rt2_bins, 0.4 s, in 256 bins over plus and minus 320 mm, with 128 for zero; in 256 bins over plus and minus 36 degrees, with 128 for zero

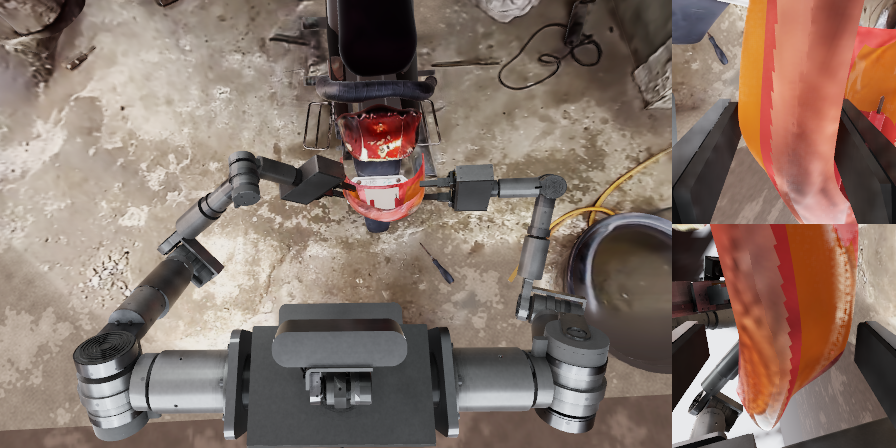R 441 -221 708, 7 98 -21, -16 -20 -97, 57. L 443 -19 706, 5 -74 -67, 14 -66 74, 33. Camera 35 -2 1682, 31 1 -95, -1 -100 -1

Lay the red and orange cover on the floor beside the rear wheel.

0 124 113 138 128 128 128 73 128 128 128 128 128 128 255
